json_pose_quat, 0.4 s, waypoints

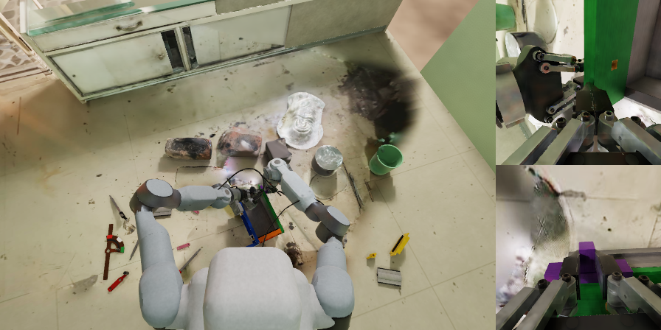R 520 -119 84, -4 7 -100, -91 -42 0, 16. L 495 -81 157, 32 -68 -66, -27 60 -75, 0. Camera 46 15 1509, 41 -2 -91, 0 -100 2
{"right": {"position": [0.520, -0.119, 0.084], "rotation": [0.018, -0.843, 0.537, 0.033], "gripper": 0.016}, "left": {"position": [0.495, -0.081, 0.157], "rotation": [0.092, -0.193, 0.891, -0.401], "gripper": 0.000}}

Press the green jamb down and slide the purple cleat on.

{"right": {"position": [0.511, -0.123, 0.085], "rotation": [0.019, -0.843, 0.537, 0.032]}, "left": {"position": [0.493, -0.079, 0.154], "rotation": [0.091, -0.194, 0.892, -0.398]}}
